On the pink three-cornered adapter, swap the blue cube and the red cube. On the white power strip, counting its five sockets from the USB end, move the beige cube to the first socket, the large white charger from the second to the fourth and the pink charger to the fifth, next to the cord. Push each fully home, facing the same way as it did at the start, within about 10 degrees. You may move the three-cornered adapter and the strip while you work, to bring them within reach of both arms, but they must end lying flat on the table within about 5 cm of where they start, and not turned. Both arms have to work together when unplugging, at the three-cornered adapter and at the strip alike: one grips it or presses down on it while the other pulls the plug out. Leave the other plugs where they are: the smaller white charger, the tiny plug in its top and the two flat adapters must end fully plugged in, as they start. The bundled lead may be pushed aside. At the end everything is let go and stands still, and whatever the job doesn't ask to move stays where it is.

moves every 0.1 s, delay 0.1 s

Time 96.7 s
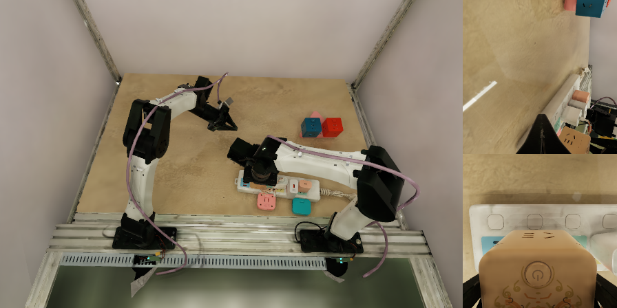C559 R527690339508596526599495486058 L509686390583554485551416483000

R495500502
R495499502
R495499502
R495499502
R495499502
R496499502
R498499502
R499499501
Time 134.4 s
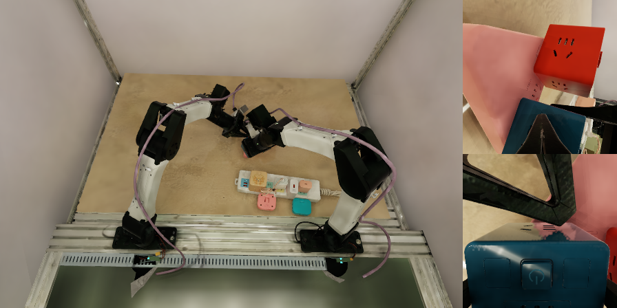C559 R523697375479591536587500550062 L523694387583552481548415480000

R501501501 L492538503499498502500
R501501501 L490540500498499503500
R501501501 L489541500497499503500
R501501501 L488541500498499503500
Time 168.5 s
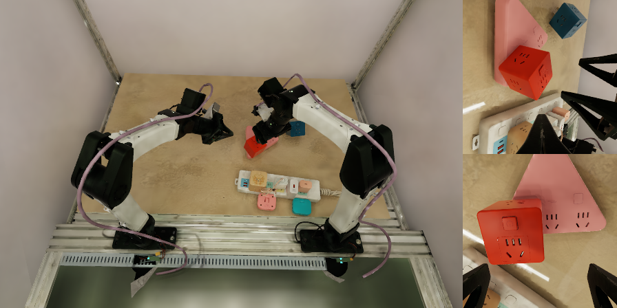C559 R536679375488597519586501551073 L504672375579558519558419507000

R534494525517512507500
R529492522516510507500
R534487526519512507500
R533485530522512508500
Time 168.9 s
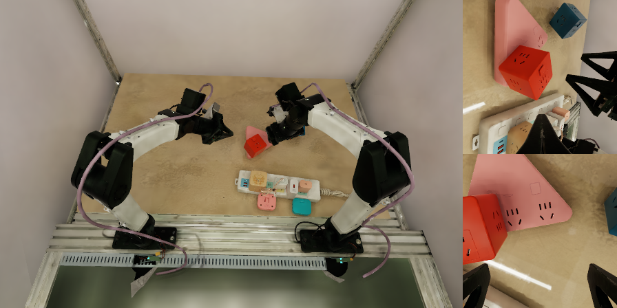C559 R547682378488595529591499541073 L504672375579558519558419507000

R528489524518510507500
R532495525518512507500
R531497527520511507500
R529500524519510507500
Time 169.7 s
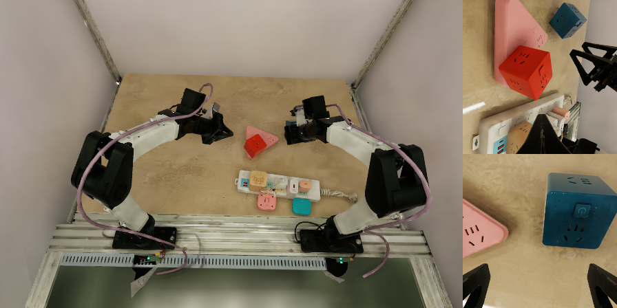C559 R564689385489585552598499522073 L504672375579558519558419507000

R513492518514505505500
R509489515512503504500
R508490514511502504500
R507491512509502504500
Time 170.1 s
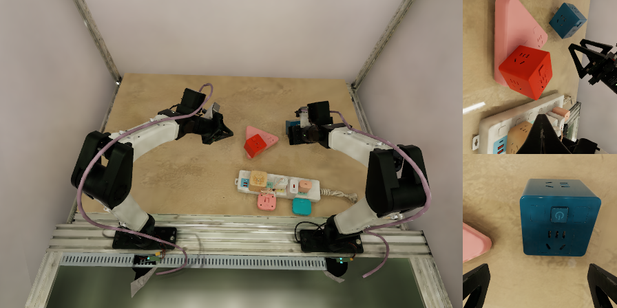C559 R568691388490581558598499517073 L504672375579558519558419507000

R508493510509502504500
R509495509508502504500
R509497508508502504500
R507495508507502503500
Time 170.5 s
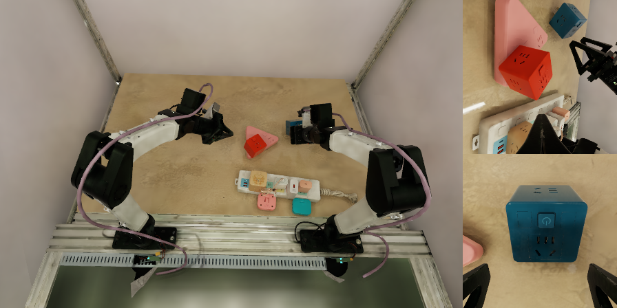C559 R570692389491578562599500515074 L504672375579558519558419507000

R504493508506501503500
R501492507505500503500
R501492506505500503500
R502493505504500502500
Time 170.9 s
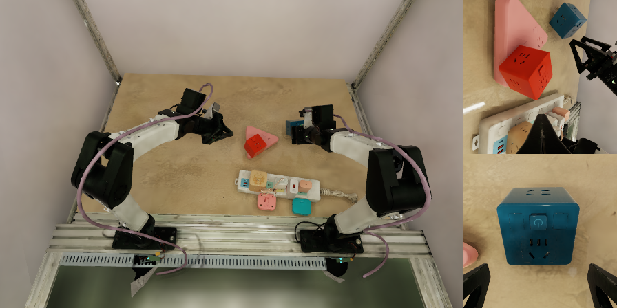C559 R571692390491577563599500514074 L504672375579558519558419507000

R502494505504500502500
R502494504503500502500
R501496502503500502500
R500497501
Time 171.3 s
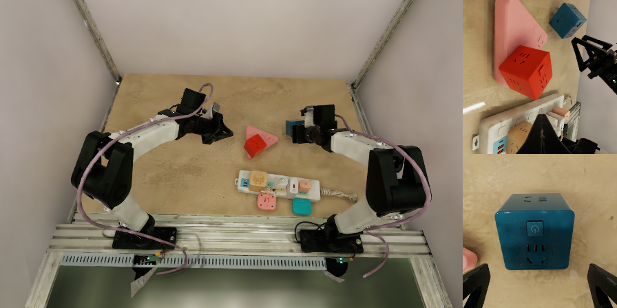C559 R571691391490575565599501513074 L504672375579558519558419507000

R499497500
R499496501
R500496501
R500497501
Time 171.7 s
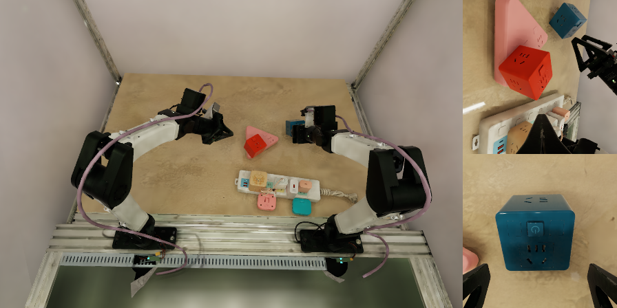C559 R571691391489574566599502514074 L504672375579558519558419507000

hold
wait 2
R499507507500499499500
R497513513501499499500
R497513513
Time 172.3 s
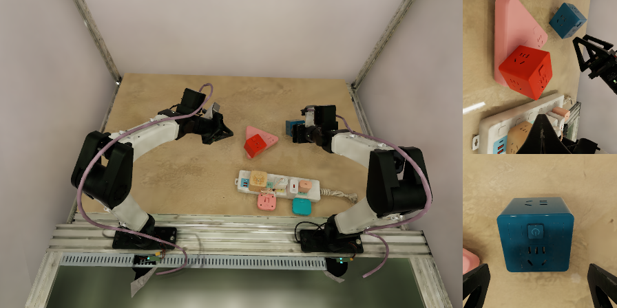C559 R571690392489574567599502514074 L504672375579558519558419507000

R497519515
R497517516
R496516518
R496514518501499498500
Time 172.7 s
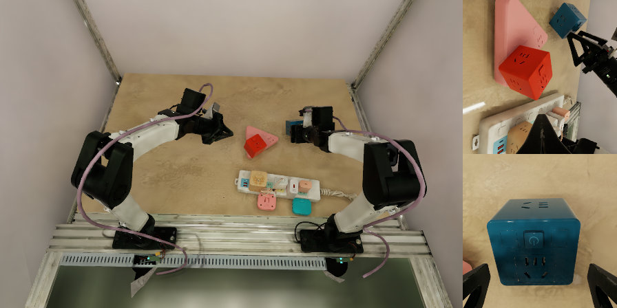C559 R571695394489574566599502514074 L504672375579558519558419507000

R496507517
R496504517503499499500
R497504516
R497506516
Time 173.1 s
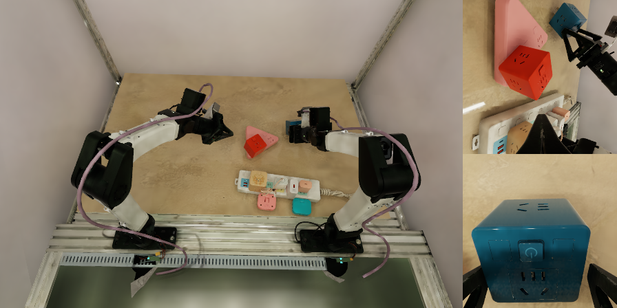C559 R571698397489574567599502514074 L504672375579558519558419507000

R496508515
R496508514
R496505512
R497504510
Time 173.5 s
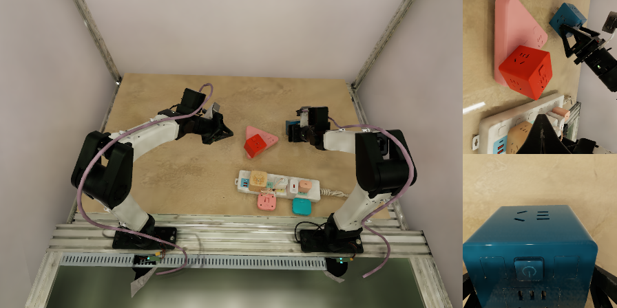C559 R570700399489573567599502514074 L504672375579558519558419507000

R497502508
R497502508
R497502507
R497503507
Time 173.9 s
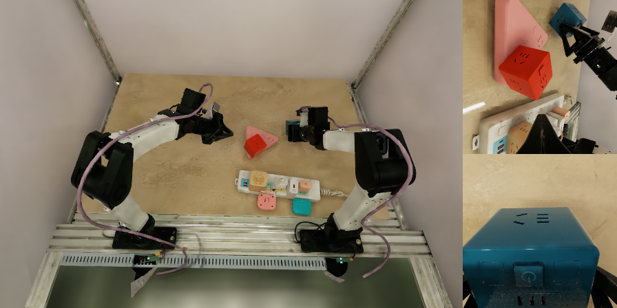C559 R570700400489573568599502514074 L504672375579558519558419507000

R498503506
R499502503
hold
hold
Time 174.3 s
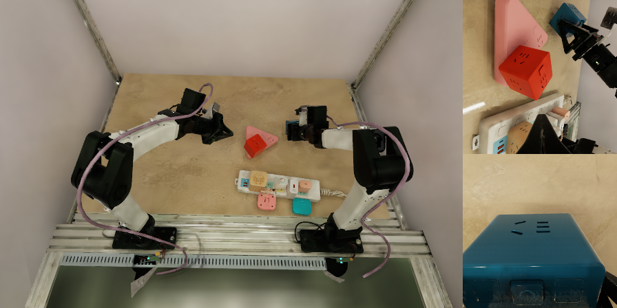C559 R570701401489573567599502514074 L504672375579558519558419507000

hold
hold
hold
R498500500500500499460
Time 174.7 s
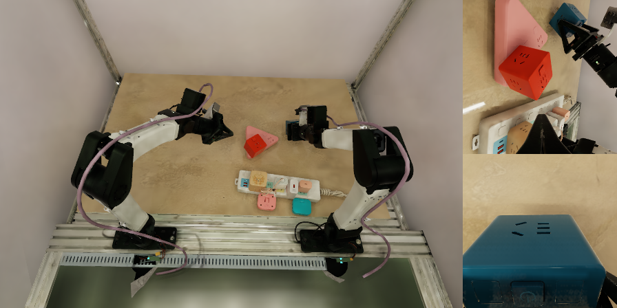C559 R570701401489573568599501514074 L504672375579558519558419507000

R497500500500500500460
R497500500500500500460
R497500499500500500460
R497500499500500500460
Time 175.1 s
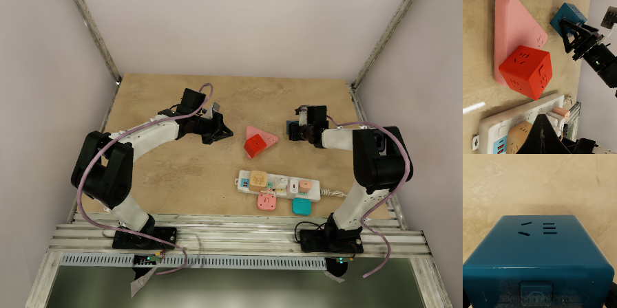C559 R570701401489573568599501514062 L504672375579558519558419507000

R497500499
R497494499
R499488500
R501474500
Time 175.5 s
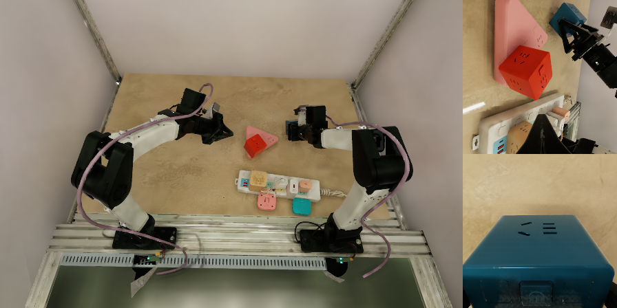C559 R569701401489573567599501515062 L504672375579558519558419507000

R501461500
R501462500
R502468499
R502482497
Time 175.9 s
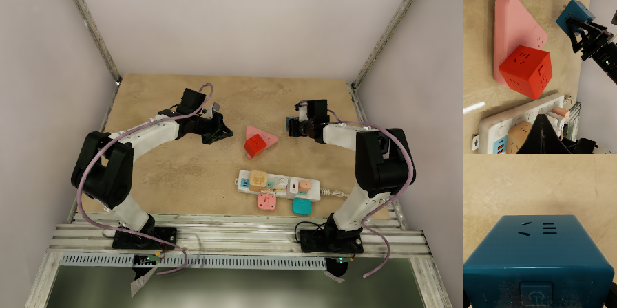C559 R569694402489573567599501515062 L504672375579558519558419507000

R503493495
R502494496
R502492497
R502491498
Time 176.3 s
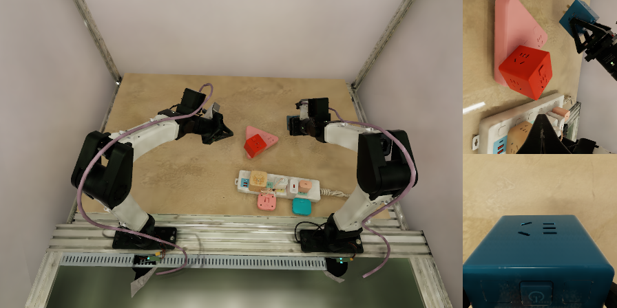C559 R569693402489574566599501515062 L504672375579558519558419507000

R501491500
R501493500
R501498500
hold
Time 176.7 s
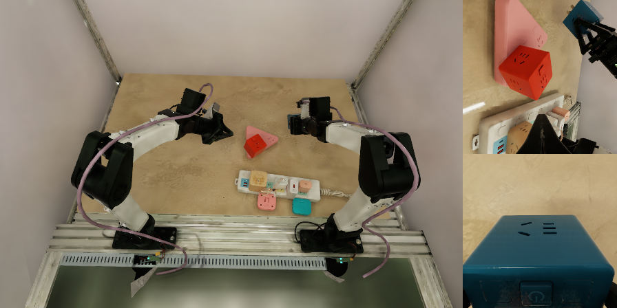C559 R569691401489573568599501515062 L504672375579558519558419507000

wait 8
R500492498498499499490
R498483495497498499490
R490481491491493496490
R481478489488489495490
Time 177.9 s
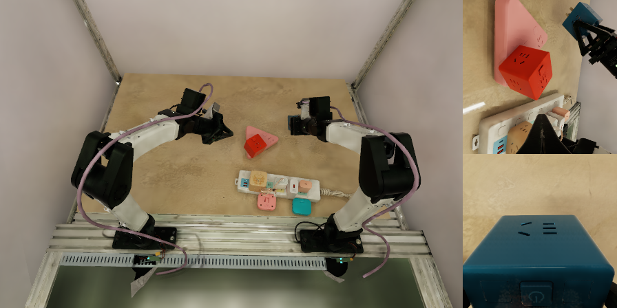C559 R569690400490575565599501515062 L504672375579558519558419507000

R473483486484484493490
R468494479479482492490
R468505473475480491490
R469514471472480490490
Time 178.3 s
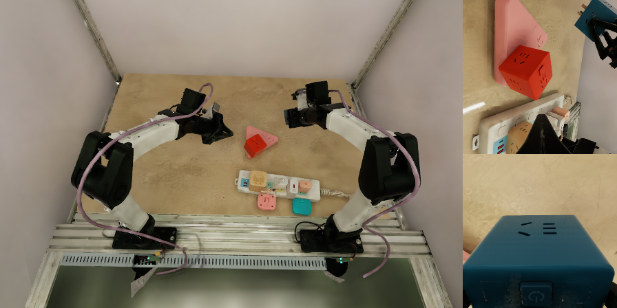C559 R564681400488579560597498523062 L504672375579558519558419507000

R470520468470480490490
R470520466470480490490
R471516466471480490490
R474513467473482491490
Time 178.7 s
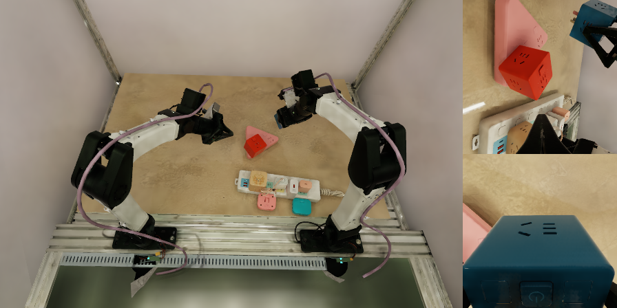C559 R554681396487591539591496540062 L504672375579558519558419507000

R481513470477486493490
R487517472479488495490
R491520474481490495490
R492518479485492497490
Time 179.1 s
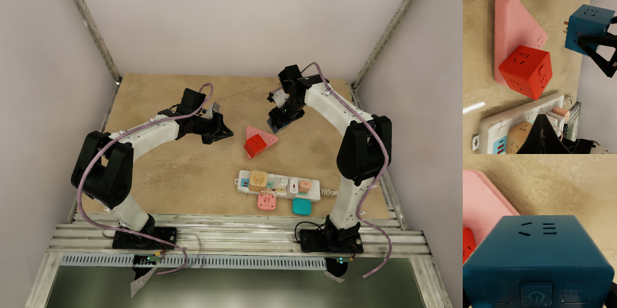C559 R548681392490597523586497551062 L504672375579558519558419507000

R492518482488493498490
R492517484491494499490
R493516486492495500490
R493518487492496500490
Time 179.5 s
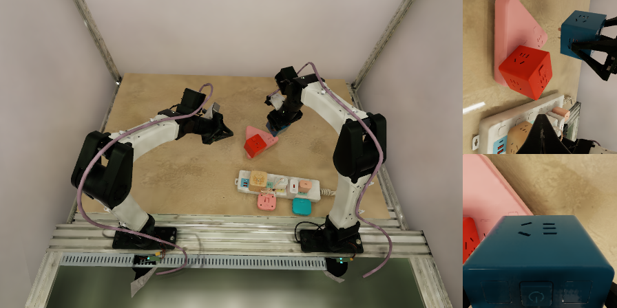C559 R547683390491598518584498554062 L504672375579558519558419507000

R493521487492496500490
R493523487492496500490
R493525487492496500490
R494523488492496500490
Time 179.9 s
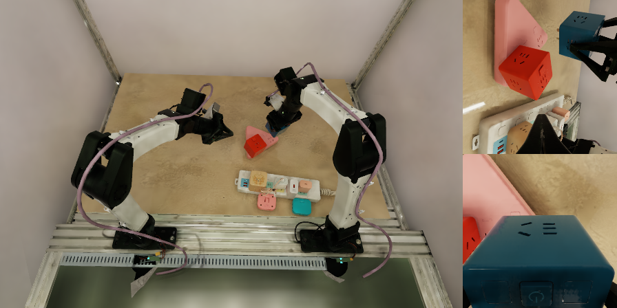C559 R547684390491598518584498554062 L504672375579558519558419507000

R494521489493497500490
R494519490493497500490
R494519489493497500490
R495518489493497500490
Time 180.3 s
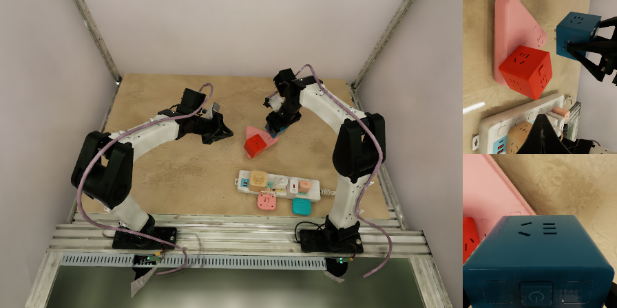C559 R546685390491598517584498554062 L504672375579558519558419507000

R495518489493497500490
R496517489493497500490
R497511492495498500490
R498504495497498500490
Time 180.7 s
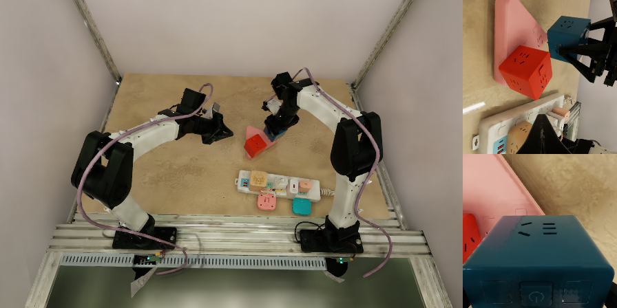C559 R545689388491599513583500556062 L504672375579558519558419507000

R500499498
R501498498
R501498498
R501498499
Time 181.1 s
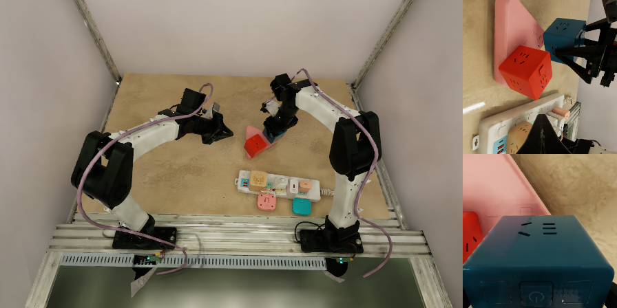C559 R545690387490599511582502557062 L504672375579558519558419507000

R501498499
R501498500
R500498501
R500498502
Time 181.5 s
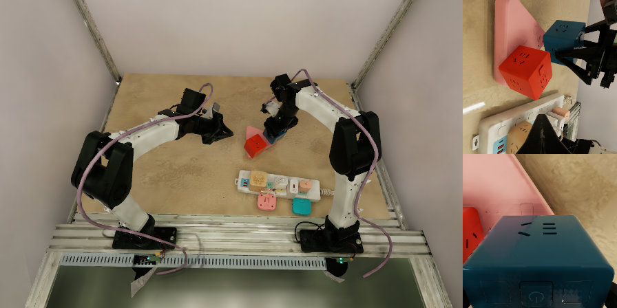C559 R545690386491599510582502557062 L504672375579558519558419507000

R500497502
R500498502
R499498502
R499499503
R498499503
R498500502
R498501502
R497502502
R497503502
R497503502
R497503502
R498503502
R498503503
R498503503
R499502503
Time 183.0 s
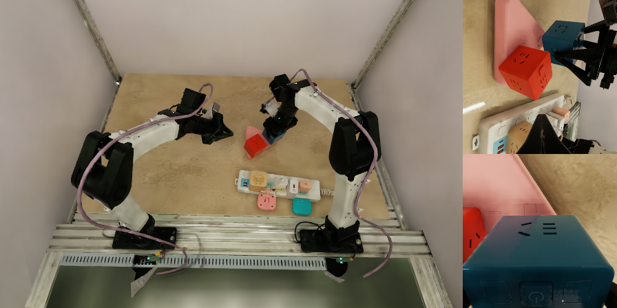C559 R544690386491599510582502558062 L504672375579558519558419507000

R499501503
R500499502
hold
hold
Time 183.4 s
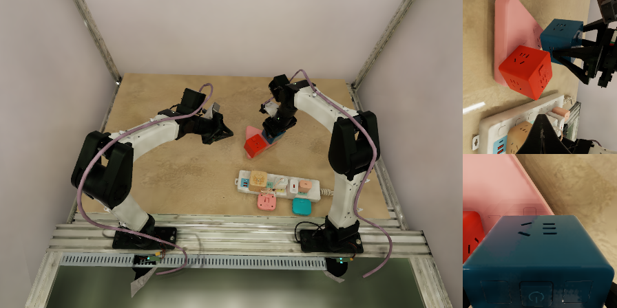C559 R544690387491599510582502557062 L504672375579558519558419507000

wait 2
R500501499
R500502499
R500503499
R500505499
R501506498
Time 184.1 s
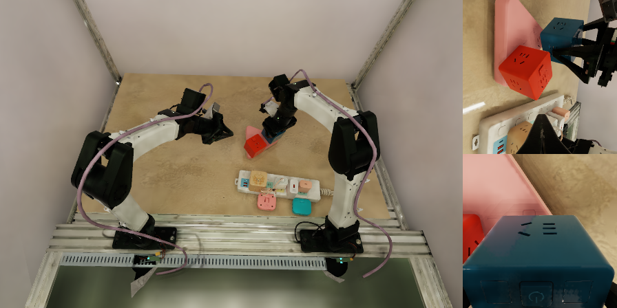C559 R544690387490599511582502557062 L504672375579558519558419507000

R501507497
R501510497
R502513496
R502516496499500499490
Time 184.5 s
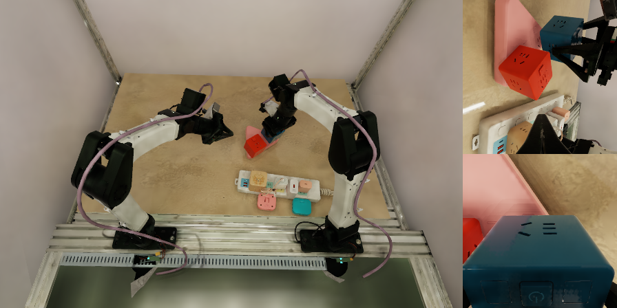C559 R543691388490599512582501557062 L504672375579558519558419507000

R502519496
R502519496499500498490
R502522496
R502524496
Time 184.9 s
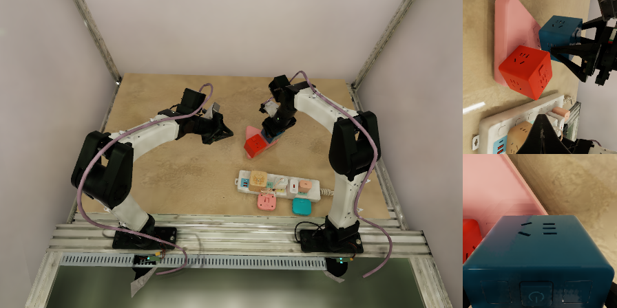C559 R543691388489599513582501557062 L504672375579558519558419507000

R502526497
R501528497
R501530497498499498490
R501530497498499498490
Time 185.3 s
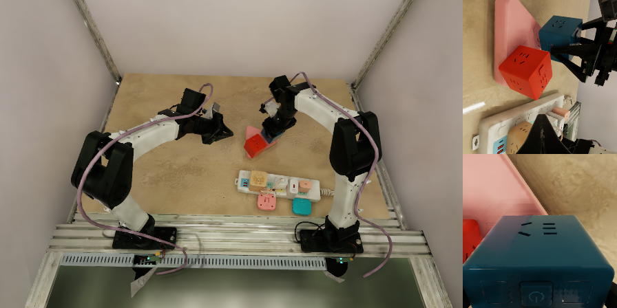C559 R544691388489598514582501557062 L504672375579558519558419507000

R501530498498499498490
R501529498497499497490
R501529498497499497490
R502529497497499497490
